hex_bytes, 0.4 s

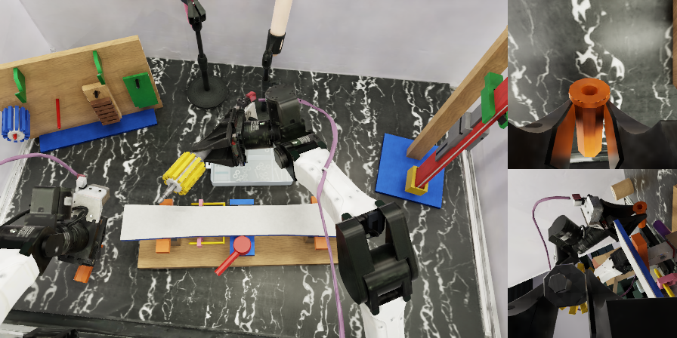R -96 690 354, -98 19 1, 17 92 -36, 22. L -340 840 184, 7 95 31, 97 1 -24, 26. Camera 893, 1 91 41, 100 -1 0

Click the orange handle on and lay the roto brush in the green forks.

83677F9368D1917753FFF9247B16048597E19E0FFF
